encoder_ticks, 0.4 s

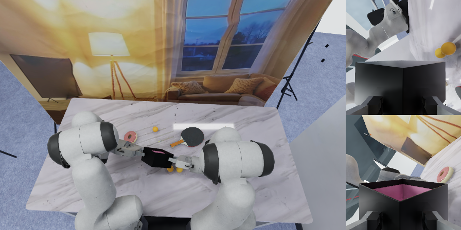R joints 13 10 -10 -164 105 91 -70, 312 -5 184, 20 98 -1, 51 -11 -85, 43. L joints 18 21 2 -142 -59 82 -27, 336 148 177, -20 -98 -2, 53 -9 -85, 41. Camera -106 -9 1217, 57 1 -82, 5 -100 2
2200,2160,1938,186,3248,3078,1254,43,2253,2293,2073,433,1375,2980,1746,41

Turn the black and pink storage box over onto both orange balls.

2198,2200,1963,220,3254,3075,1837,42,2206,2298,2093,422,1323,2978,1160,40
